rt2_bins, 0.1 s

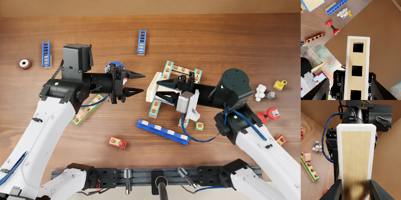R 248 1 301, 21 97 -7, 71 -10 70, 31. L 276 50 267, 12 -94 -32, 75 -12 65, 43. Camera 61 29 780, 30 -1 -95, -2 -100 0

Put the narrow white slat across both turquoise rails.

0 128 128 128 128 128 128 255 128 128 128 128 128 129 135
